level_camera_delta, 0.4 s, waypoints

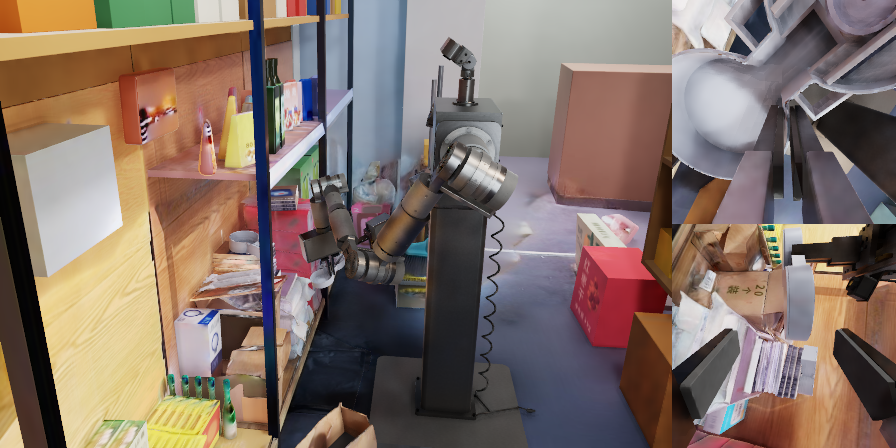R 63 770 1832, -83 26 -50, -19 -96 -18, 54. L -15 786 1718, 15 97 19, 91 -21 36, 3. Camera 1155, 0 34 94, 100 0 0

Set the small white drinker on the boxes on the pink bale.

R451504464500498497490 L500500500500500500497
